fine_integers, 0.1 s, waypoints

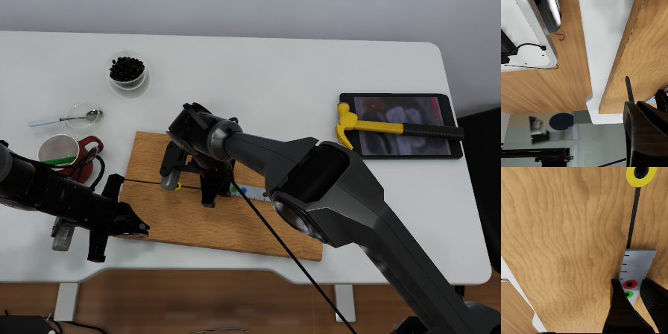R 323 7 39, -5 -26 -96, 98 -18 0, 25. L 211 153 107, -6 -63 -77, 99 -11 1, 3. Camera -10 -8 844, 42 -4 -91, -1 -100 4
32270,652,3911,22738,18931,-3066,2536,21086,15274,10671,19301,17251,-6815,332

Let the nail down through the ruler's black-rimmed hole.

32224,73,3760,22715,18951,-3048,60,21060,15281,10587,19203,17379,-6859,0
